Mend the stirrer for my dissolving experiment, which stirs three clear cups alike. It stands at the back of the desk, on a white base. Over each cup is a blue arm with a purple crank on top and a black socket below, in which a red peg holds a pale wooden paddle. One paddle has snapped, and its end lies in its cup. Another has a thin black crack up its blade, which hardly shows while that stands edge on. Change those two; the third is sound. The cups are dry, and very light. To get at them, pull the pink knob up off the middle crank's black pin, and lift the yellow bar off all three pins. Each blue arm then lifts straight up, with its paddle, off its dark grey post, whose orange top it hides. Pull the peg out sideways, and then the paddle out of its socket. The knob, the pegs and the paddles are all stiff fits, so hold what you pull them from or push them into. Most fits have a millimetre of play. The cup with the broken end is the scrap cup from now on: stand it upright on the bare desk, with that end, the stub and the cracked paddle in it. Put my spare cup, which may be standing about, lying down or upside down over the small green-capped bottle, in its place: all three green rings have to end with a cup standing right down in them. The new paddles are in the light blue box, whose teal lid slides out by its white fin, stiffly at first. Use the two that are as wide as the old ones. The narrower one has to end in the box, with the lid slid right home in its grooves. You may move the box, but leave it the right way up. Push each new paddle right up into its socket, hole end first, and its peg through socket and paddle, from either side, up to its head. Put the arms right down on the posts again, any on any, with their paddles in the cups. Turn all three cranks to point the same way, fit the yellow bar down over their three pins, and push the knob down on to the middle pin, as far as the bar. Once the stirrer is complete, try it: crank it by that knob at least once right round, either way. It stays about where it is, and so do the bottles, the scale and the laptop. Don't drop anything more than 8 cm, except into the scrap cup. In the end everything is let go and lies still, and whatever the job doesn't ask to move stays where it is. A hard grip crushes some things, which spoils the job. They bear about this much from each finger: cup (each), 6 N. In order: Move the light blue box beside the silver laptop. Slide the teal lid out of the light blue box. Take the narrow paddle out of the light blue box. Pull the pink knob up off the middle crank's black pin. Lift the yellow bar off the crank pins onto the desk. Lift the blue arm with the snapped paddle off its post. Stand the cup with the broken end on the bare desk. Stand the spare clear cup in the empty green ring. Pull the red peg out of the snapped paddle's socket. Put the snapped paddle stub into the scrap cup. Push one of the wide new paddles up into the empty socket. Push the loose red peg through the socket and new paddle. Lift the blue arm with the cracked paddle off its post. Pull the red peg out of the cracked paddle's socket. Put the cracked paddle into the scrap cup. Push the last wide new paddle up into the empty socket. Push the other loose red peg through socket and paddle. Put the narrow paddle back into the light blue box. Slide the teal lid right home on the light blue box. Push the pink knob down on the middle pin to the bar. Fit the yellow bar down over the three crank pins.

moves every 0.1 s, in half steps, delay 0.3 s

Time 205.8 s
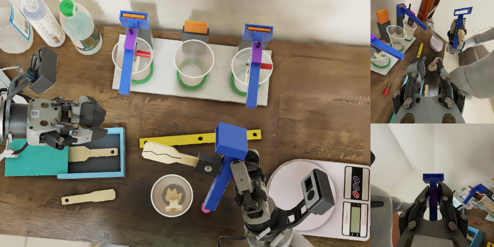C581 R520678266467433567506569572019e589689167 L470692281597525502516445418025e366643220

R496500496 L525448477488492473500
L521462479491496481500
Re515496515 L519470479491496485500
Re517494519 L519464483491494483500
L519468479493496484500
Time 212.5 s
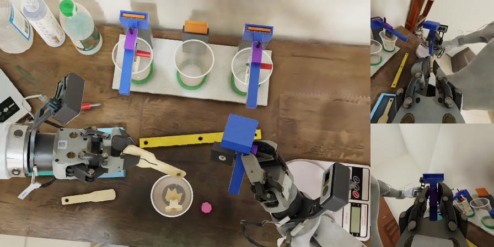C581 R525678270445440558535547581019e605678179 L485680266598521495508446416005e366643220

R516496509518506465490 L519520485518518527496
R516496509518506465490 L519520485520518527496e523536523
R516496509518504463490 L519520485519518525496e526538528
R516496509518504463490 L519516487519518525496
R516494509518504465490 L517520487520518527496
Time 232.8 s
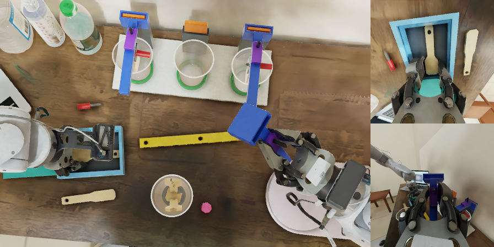C581 R531679274421465551555500584019e615664181 L447751275530595501496503400031e374654230

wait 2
R470502496 L500496500
R440504490 L500494500
R431500484 L500492500
R433500484 L500490500
R429502486 L498488500
R431500486 L498490500
R433498486 L500490500501500490500
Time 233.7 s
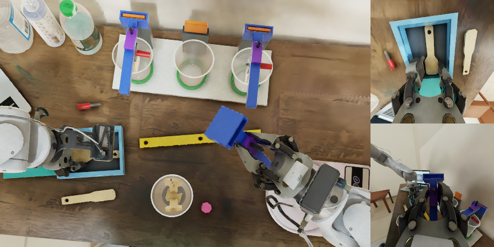C581 R519679272421466552555499583019e612669181 L447750275530595501496503400031e373653229

R429500486 L502488500501500484500
R431500486e460544494 L494492500501500486500
R461498490e472528492 L496490500501500482500
R490496497 L496490498501500478500
L504490498501500488490
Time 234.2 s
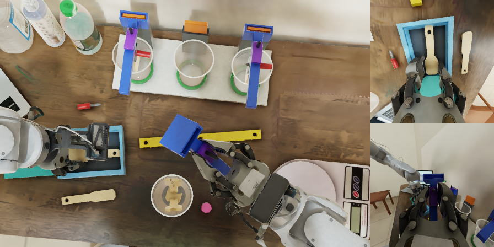C581 R502681269421466551555499584019e606677182 L448748275539592502496504400031e371651228

L516490499
L520474499
L514460501
L504454504
L504454502
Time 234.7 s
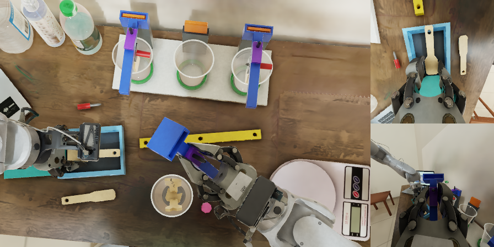C581 R501680269421465551555500584019e604680181 L450744275547588502496505400030e369648226

L512462507515498491490
L521468511529498482490
L520474501531498482490
L520476499531498482490
L522480497529498482490
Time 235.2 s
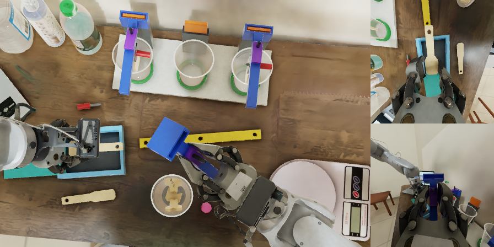C581 R501680269421465551555500584019e603680181 L453734278553584514499517401030e367643224

L522480497529498482490
L522480499529498482490
L522480499529498482490
L522480497531498482490
L522480497531498482490
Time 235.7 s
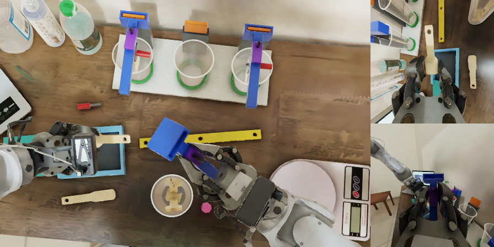C581 R501680269421465551555500584019e603680181 L459726281565565540508546412030e364639219

L524482497529498482490
L522484501529498482490
L524484501529498480490e511546487
L524482501531496480490e513552485
L522480505531496482490
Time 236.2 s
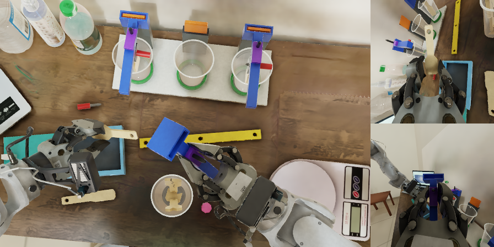C581 R501680269421465551555500584019e603680181 L464718283573537558520569431030e365644217

L522480505531496482490
L522480505531496482490
L526482502529498482490
L528480502527498484490
L526480500523498485490
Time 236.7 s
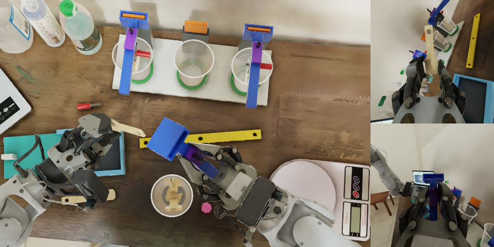C581 R501680269421465551555500584019e603680181 L469711285574504567536582456030e370656215

L516488499513498491490e520536475
L514492495e512524471
L512490493502498498490
L515488491
L512490493
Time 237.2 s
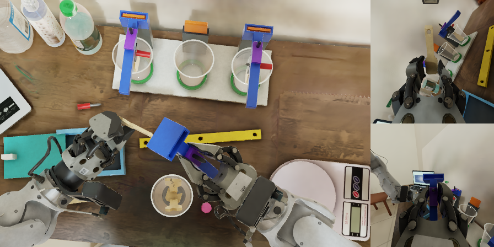C581 R501680269421465551555500584019e603680181 L475706285572485567545585471030e375666213

L510490495
L510492495502500498490e507512476
L510494493e508516472
L506494494
L506494496
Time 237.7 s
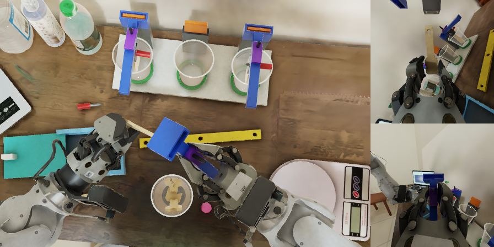C581 R501680269421465551555500584019e603680181 L478704283572483567545585472030e376667210

L504496498
hold
Le503504490
Le503504490
hold
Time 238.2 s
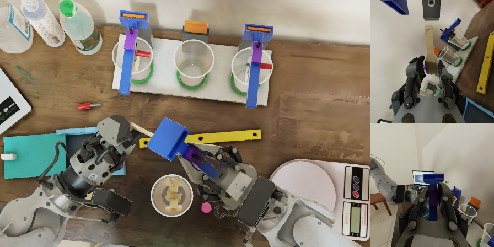C581 R501680269421465551555500584019e603680181 L479703282572483567546585473030e377669207

hold
hold
L502500498504500502490
L504500498508498504490
L502500500508496504490
L502500498508498504490
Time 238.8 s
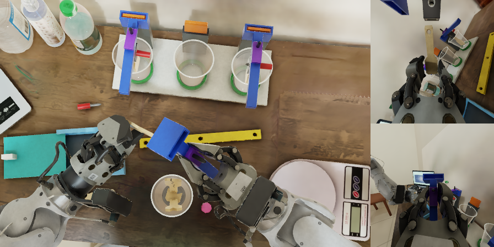C581 R501680269421465551555500584019e603680181 L479702282572482567545585473030e377670206

L504498498e507510478
L504496498e508510474
L504492496
L504496496
L506496496
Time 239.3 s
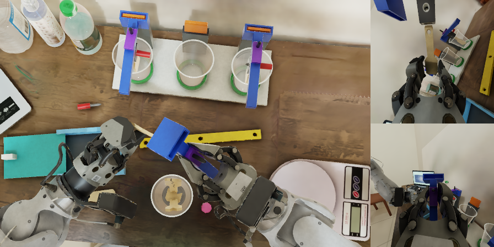C581 R501680269421465551555500584019e603680181 L480702282572481567543587478030e378671204

L508494494
L508494494e507508482
L506496494e507508480
L504494496
L508492494
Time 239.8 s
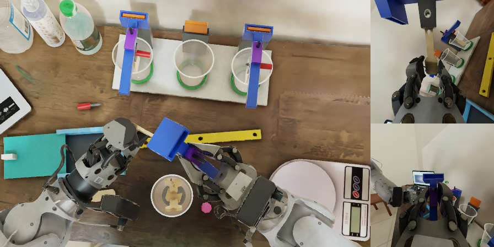C581 R501680269421465551555500584019e603680181 L482701280572482567543587478030e379672202

L510492495
L508494496
L508492494
L513490491
L515488489e507506484
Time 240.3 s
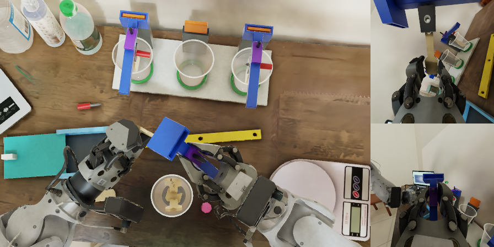C581 R501680269422465551555500584019e603680181 L483700280571482568543587478030e380673200

L510492493e507506482
L508492492
L510490493
L513488491
L510490493
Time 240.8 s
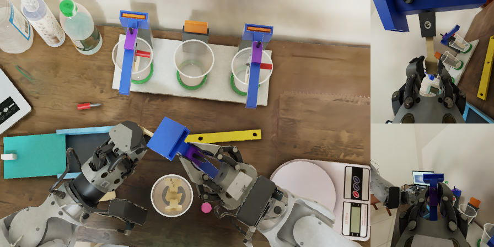C581 R501680269422465551555500584019e603680181 L485699279571482568543587478030e381674198

L510490493
L510490493
L513490491
L510490493
L510490493
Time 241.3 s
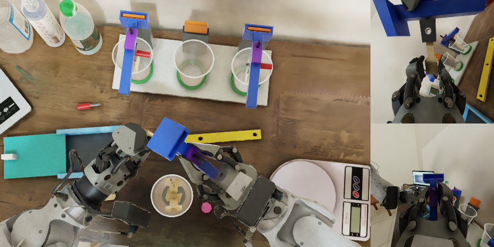C581 R501680269422465551555500584019e603680181 L486698278571482568543588478030e381674197

L508492492
L509492490
L509492490
L508492492
L508492492
L509492490
L509492490
L513488489
L517486487
L517486487
L515488487
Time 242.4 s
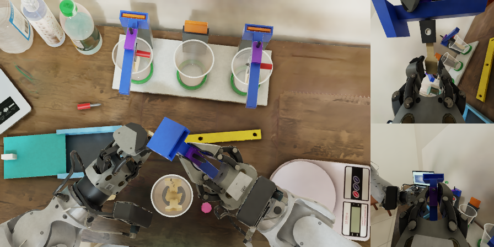C581 R501680269422465551555500584019e603680181 L486698278571483569543588478030e381674197

L511490491
L506494492
L502496494
L498500498
L500498498502502500520
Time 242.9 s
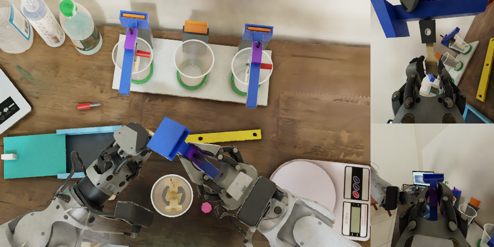C581 R501679269422465551555500584019e603680181 L487697278571483569543587478030e381674197

L500496498502500500520
L500498498502500500515
hold
L477508481
L454514461498500502500
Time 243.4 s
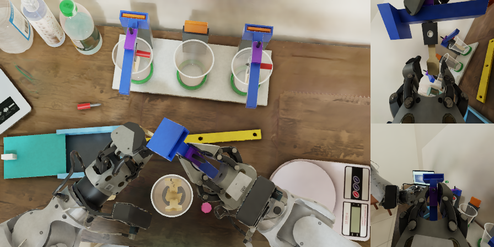C581 R501680269421466551555500584019e603680181 L486697278571481567544587478048e380673197

L462516468
L465516488488500507475e475466482
L454520501477498511475e466450492
L449524511471498514484
L455528515467500516500
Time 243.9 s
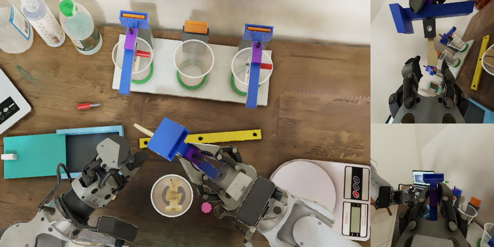C581 R501680269421465551555500584019e603680181 L479700272572486568542587474040e375666196

L461526522467500516500
L463526524467500518500
L466526528469500518500
L470526532469500516500
L472526534469498516500
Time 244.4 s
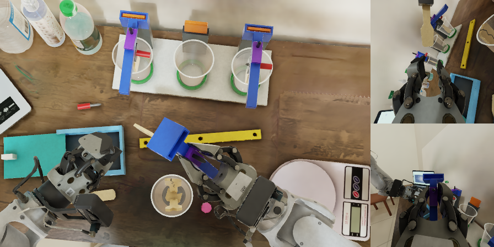C581 R501680269421465551555500584019e603680181 L468709277571518568530579447025e367653200

L472526536471498516500
L474526537471498516500
L472528538469498516500
L472528540469498516500
L471528542471498516500
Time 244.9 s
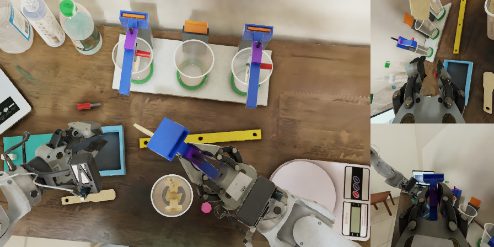C581 R501680269421465551555500584019e603680181 L461719284565550558520562424025e365647207

L473528543471498514500
L473528545471498514500e525552523
L473530543469498516500e532556530
L475530545471496514500
L478528541473496512500
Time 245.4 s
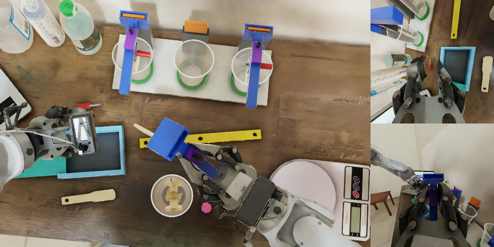C581 R501680269421465551555500584019e603680181 L453729291555575537512537408025e368653213

L480526531477498511500
L486520527481498509500
L493512518490498505500
L493510514492498506500e506492528
L489514509490500505500e506488532
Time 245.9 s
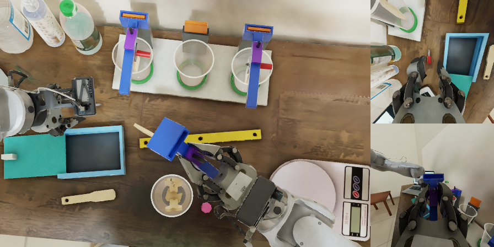C581 R501680269421465551555500584019e603680181 L448737298545587517510514402025e375663222

L487512513492500508500
L489510511492500506500
L495508510494500504500
L493508510494498504500e505490522
L496508506494500504500e503486524
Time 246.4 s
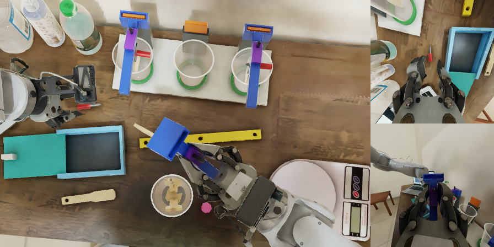C581 R501680269421465551555500584019e603680181 L446740300542590510510506401025e378663228

L489508509494500506500
L492506508
L498502504
Le498492506
Le498492506
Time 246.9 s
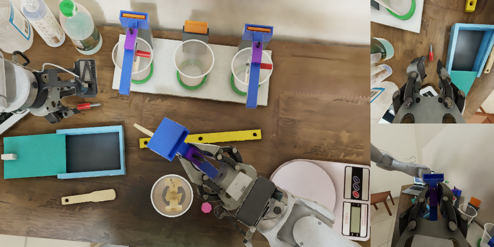C581 R501680269421465551555500584019e603680181 L445742302539592505511501401025e380662232

hold
hold
hold
hold
hold
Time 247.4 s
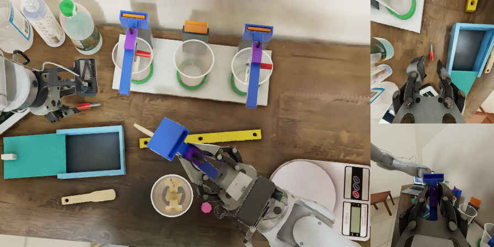C581 R501680269421465551555500584019e603680181 L444742302539592505511501401025e380661233

L502518500502498500500
L502530500
L502534494500498500500
L500524496
L500518496500498500492e500492506
L500518498500498500492e497490510
L496514500500500502495
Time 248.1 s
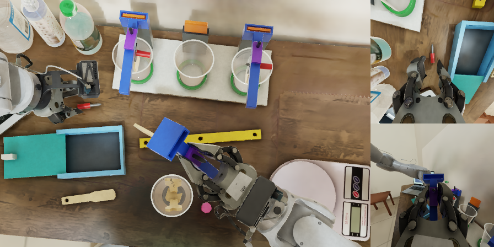C581 R501680269421465551555500584019e603680181 L445747302539592508512503401025e381663233

L496512502
L500512500
L500512500
L500510498
L500510498e499490510
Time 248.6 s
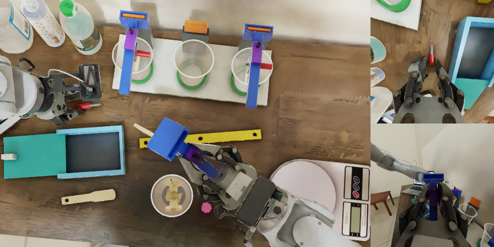C581 R501680269421465551555500584019e603680181 L445751302539592508513503401019e381662234

L500508498e497490510
L496502500
L498500500500500500488
L498500500500500500488
L498500500500500500493
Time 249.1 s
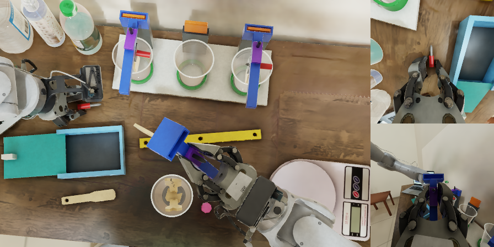C581 R501680269421465551555500584019e603680181 L445752302539592508513503401019e381662235

hold
hold
hold
L500500500500500500505
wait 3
R519516491495494490490 L500492500
R537532484491488481490 L500484500
R547538483489486477490 L506458494496496496490
R545536485489486479490 L513436491492494494490
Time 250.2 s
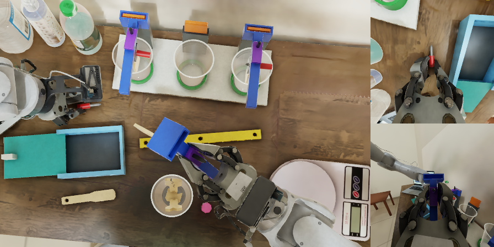C581 R501681268420467550553500585019e605678181 L445752302539592508513503401010e381661235

R533524490495490486490 L510448497496496494490
R516512499498496494490 L521454487489492489490
R506504502 L530452470479486483490
L523462483489490487490
L519464479487490487490
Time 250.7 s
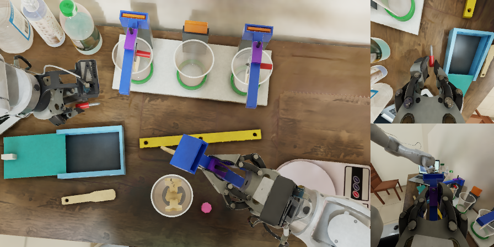C581 R510688264412482543544499590019e612669180 L447741298544590502518494402010e378657234

L530454466479484483490
L519470479487490489490
L519472477487492487490
L530460466477486481490
L534454462475482480490
